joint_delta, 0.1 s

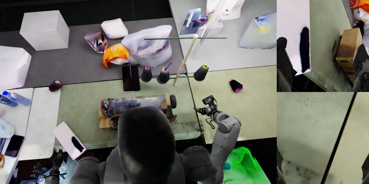R joints -104 -64 137 -113 -34 -45 64, 356 -453 205, 76 29 -59, 36 -93 0, 121. L joints 130 -94 -154 -103 -11 -25 -61, 126 533 166, 92 1 -38, 35 -45 83, 85. Camera 46 8 1277, 38 -3 -92, -10 -100 -1

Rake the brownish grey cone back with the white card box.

L501486501529479508499500
